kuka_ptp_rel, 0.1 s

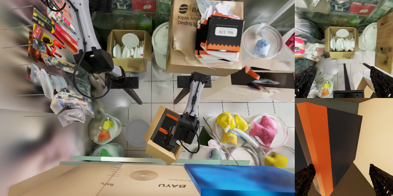R joints 161 167 76 21 4 -82, -381 -82 -295, -28 18 -94, -84 43 33, 94. L joints 11 77 99 -84 7 11, 277 268 310, 46 -3 -89, -3 -100 1, 94. Camera -259 4 850, 18 7 -98, 1 -100 -7

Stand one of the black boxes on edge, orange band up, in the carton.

R: PTP_REL {A1 -0.04, A2 0.06, A3 0.36, A4 -0.67, A5 -0.04, A6 -0.08}
